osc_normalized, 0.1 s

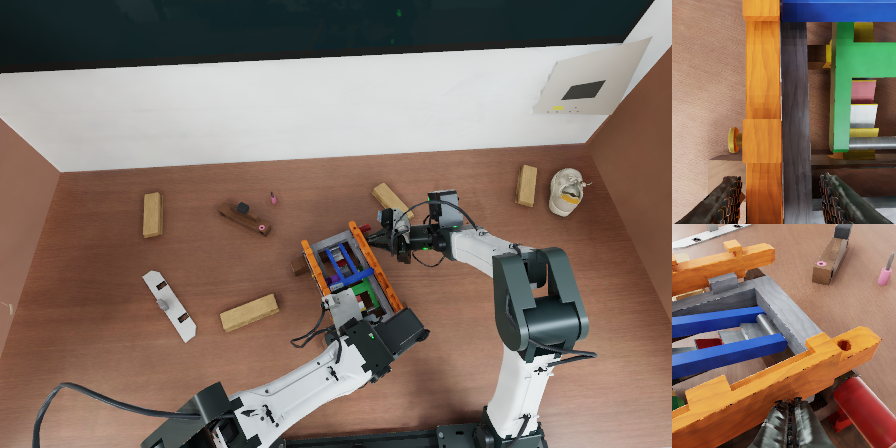R 425 -60 103, 16 92 -35, 98 -18 0, 0. L 228 16 108, 49 14 -86, 33 -94 3, 38. Camera 57 43 865, 48 -3 -88, -7 -100 -1

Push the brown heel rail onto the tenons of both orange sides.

[0.000, 0.000, 0.000, 0.000, 0.000, 0.000, 1.00, 0.000, 0.000, 0.000, -0.002, 0.004, -0.002, 0.14]
